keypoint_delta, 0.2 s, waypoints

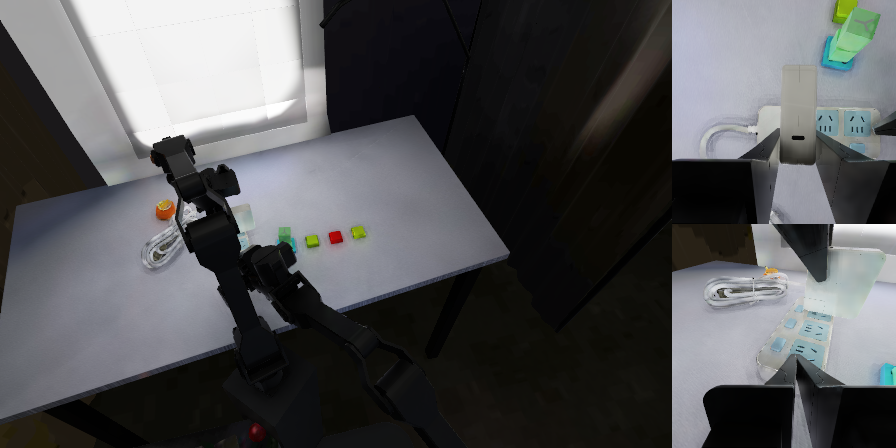R -217 821 542, -62 41 67, 73 -1 68, 0. L -265 770 645, 32 93 16, 37 4 -93, 22. Camera 864, 0 78 63, 100 0 0

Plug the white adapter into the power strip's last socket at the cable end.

R500503500501506499501506499 L500503500492499520509501479
